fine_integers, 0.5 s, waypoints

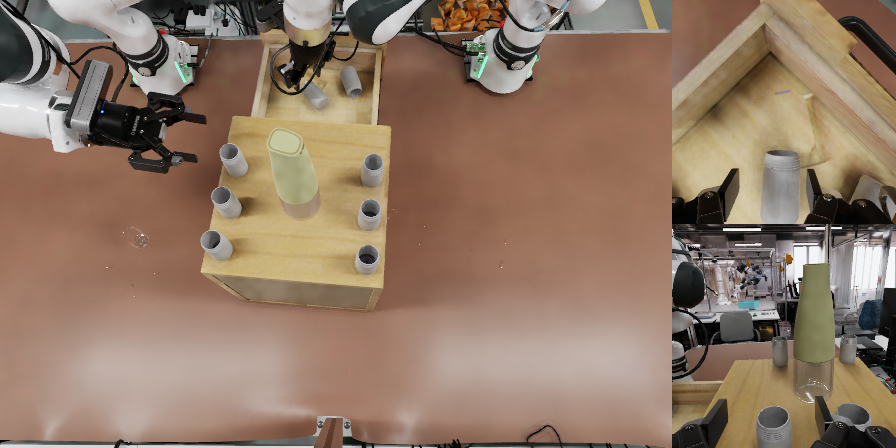R 477 -214 440, 9 98 -17, 100 -9 0, 76. L 221 -48 279, -14 -11 -98, -64 77 0, 60. Camera 854 37 1046, -34 -2 -94, 0 100 -2
47707,-21403,43971,-14147,-12822,-11820,7599,22119,-4784,27884,10039,-27991,848,6018

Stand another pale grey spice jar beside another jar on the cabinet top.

47676,-21471,43994,-14118,-12844,-11869,7613,23310,-3243,28566,10177,-29000,78,6070
